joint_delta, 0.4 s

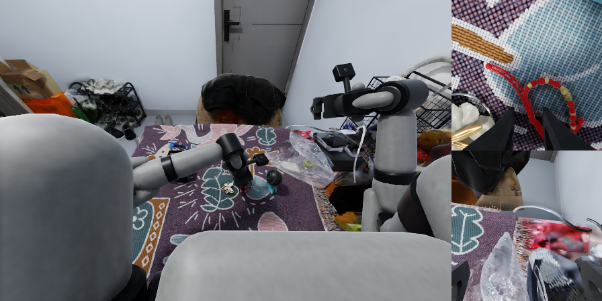R joints -7 24 19 -142 46 89 19, 551 -282 265, 82 -7 -57, 2 -99 16, 89. L joints -32 30 -59 -116 20 74 -20, 416 -10 13, 10 -28 -96, -94 -34 0, 22. Torso joints 558. Base. Camera 65 58 551, 70 1 -72, 1 -100 0

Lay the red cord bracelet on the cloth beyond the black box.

L500499498503500497505494 B500500500
